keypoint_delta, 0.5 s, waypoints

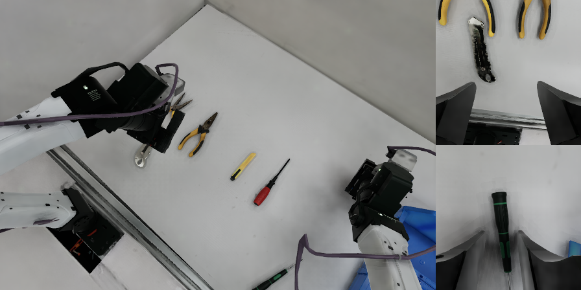R 390 738 179, 48 66 58, 82 -10 -57, 41. L -160 620 277, 20 91 36, 86 1 -51, 78. Camera 759, -1 93 37, 100 1 0

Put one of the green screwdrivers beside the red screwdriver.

R502505500504499497497500502 L500500500496500502504500498
